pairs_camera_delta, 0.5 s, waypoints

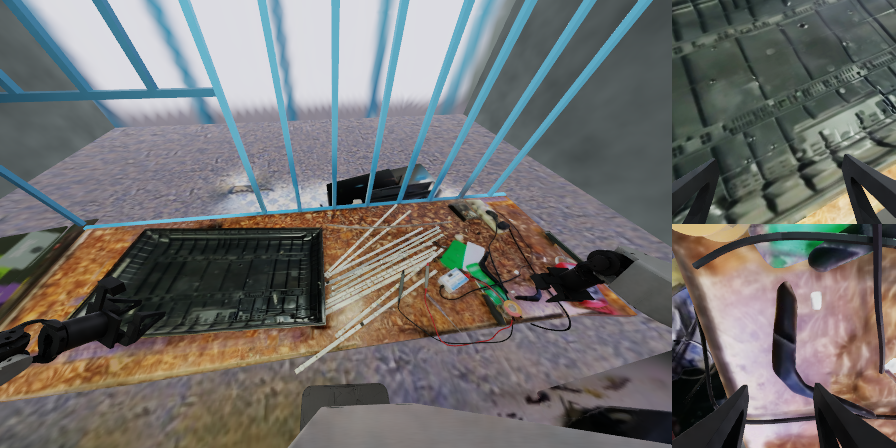R 714 238 642, -2 66 75, 3 -75 66, 44. L -500 228 500, 22 6 97, 93 28 -23, 87. Base. Head 0 49. Camera 695, 1 -66 -75

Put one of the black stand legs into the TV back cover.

R: position x=+0 y=+5 z=+4 rotation rx=-0.1 ry=+0.0 rz=-0.1 grip=-1 | L: position x=+7 y=-1 z=+2 rotation rx=+0.1 ry=+0.8 rz=+0.1 grip=+2 | base forward=+0 left=+0 turn_left=+0.1
